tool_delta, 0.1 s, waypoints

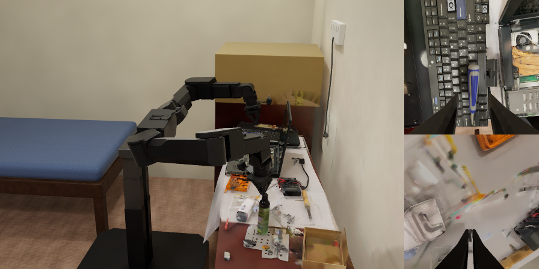R 232 762 1441, 13 98 17, 66 -21 72, 5. L 280 677 2066, 28 96 -4, -28 4 -96, 38. Base. Camera 807, 0 34 94, 100 0 0

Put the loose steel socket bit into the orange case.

R534523506501502486495 L501500500500500500501 B500500500
